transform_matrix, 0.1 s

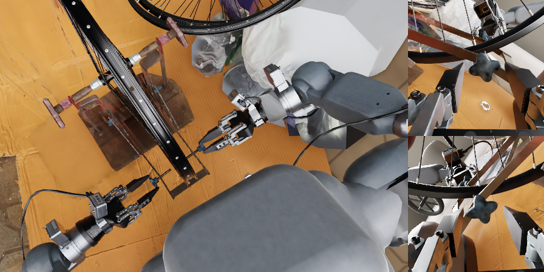R 247 -61 207, -1 99 -14, 62 -10 -78, 45. L 232 95 212, 15 -99 -3, -85 -14 51, 44. Camera 98 27 1428, 14 -8 -99, -50 -87 0
right matrix: 0.782 0.623 -0.006 0.247 0.089 -0.103 0.991 -0.061 0.617 -0.775 -0.136 0.207; gripper: 0.045
left matrix: 0.509 -0.848 0.149 0.232 0.051 -0.144 -0.988 0.095 0.859 0.510 -0.030 0.212; gripper: 0.044

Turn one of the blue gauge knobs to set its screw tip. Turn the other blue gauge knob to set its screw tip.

right matrix: 0.433 0.901 -0.005 0.248 0.125 -0.055 0.991 -0.060 0.893 -0.430 -0.136 0.208; gripper: 0.046
left matrix: 0.827 -0.543 0.143 0.230 0.102 -0.106 -0.989 0.095 0.552 0.833 -0.033 0.211; gripper: 0.045
